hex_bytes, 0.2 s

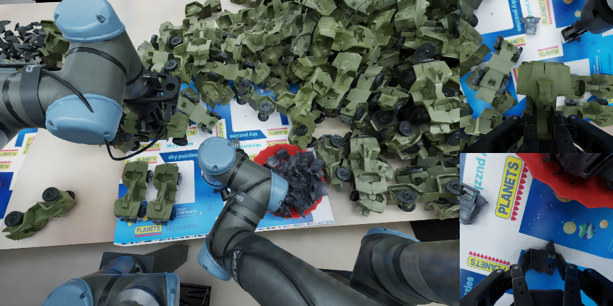R -33 672 131, 0 100 0, 39 0 -92, 54. L -197 496 264, 0 100 0, -8 0 -100, 19. Camera 683, 0 94 34, 100 0 0

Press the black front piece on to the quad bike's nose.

80F8057478027EB81BD81800800800800800800FFF
